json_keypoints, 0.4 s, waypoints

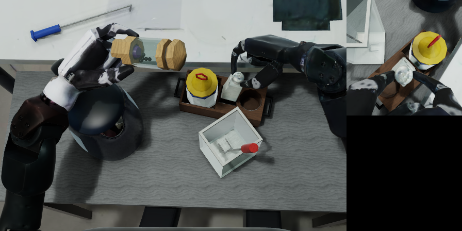R 494 -55 46, -32 48 -82, 82 58 2, 22, tips 0 100 167, -3 145 180, -10 98 117, -31 99 119, -48 100 120. L 433 122 277, -23 -91 34, 96 -14 26, 41, tips -8 106 159, -6 171 167, 8 110 110, 33 113 109, 41 115 111. Camera 148 -3 849, 31 9 -95, 5 -100 -8
{"right": {"points": [532.3, -112.6, 143.7, 476.8, -67.0, 45.2, 511.4, -42.5, 46.2], "thumb": [-0.3, 99.7, 166.6], "index": [-2.6, 145.0, 180.4], "middle": [-9.7, 97.9, 117.1], "ring": [-30.7, 99.1, 119.1], "little": [-47.8, 100.4, 120.4]}, "left": {"points": [460.1, 231.1, 236.2, 462.2, 117.3, 285.0, 403.8, 125.9, 269.3], "thumb": [-7.8, 106.0, 159.1], "index": [-6.4, 171.0, 167.4], "middle": [7.8, 109.7, 109.9], "ring": [32.6, 112.7, 109.3], "little": [41.3, 114.6, 111.1]}}

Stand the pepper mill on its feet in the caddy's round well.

{"right": {"points": [532.5, -112.5, 143.8, 486.6, -59.6, 45.8, 502.9, -48.1, 46.4], "thumb": [-0.3, 99.6, 166.7]}, "left": {"points": [455.4, 234.0, 236.3, 440.6, 125.2, 285.8, 421.4, 127.4, 280.8], "index": [-6.4, 170.9, 167.4], "middle": [7.8, 109.7, 109.8]}}
